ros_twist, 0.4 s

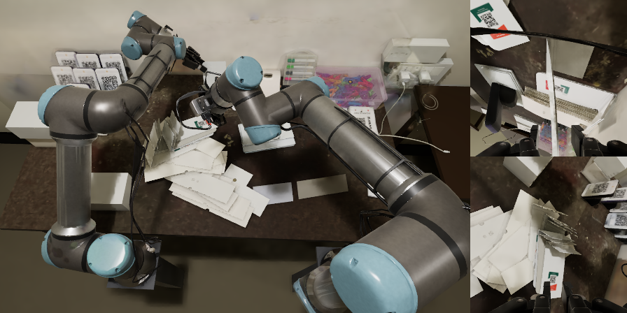R 423 117 325, 28 41 -87, 74 48 47, 17. L 768 165 174, -17 -80 -57, 94 4 -34, 41. Camera -107 -8 1055, 46 3 -89, 4 -100 -1

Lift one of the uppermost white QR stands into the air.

right_twist: {linear: {x: 0.002, y: 0.011, z: 0.012}, angular: {x: -0.14, y: -0.20, z: 0.43}}
right_gripper: {position: 0.017}
left_twist: {linear: {x: 0.003, y: 0.014, z: 0.028}, angular: {x: 0.00, y: 0.00, z: 0.00}}
left_gripper: {position: 0.041}
